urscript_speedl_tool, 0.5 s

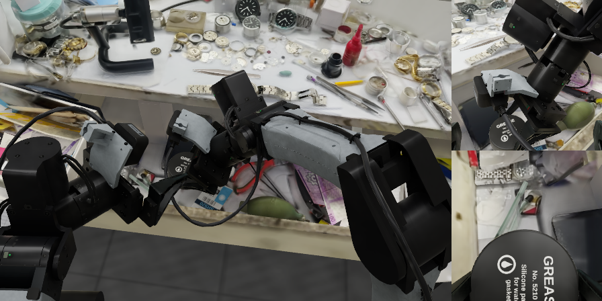R -61 696 441, -65 75 12, 26 7 96, 70. L -98 545 360, 66 29 69, 72 1 -69, 97. Camera 779, 1 82 57, 100 -1 0

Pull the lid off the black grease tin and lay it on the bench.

speedl(in_tool([0.103, -0.025, -0.185, 0.30, 0.08, 0.63]), a=5) # right
rq_move(101) # right
speedl(in_tool([0.000, 0.000, 0.000, 0.00, 0.00, 0.00]), a=5) # left
rq_move(1) # left
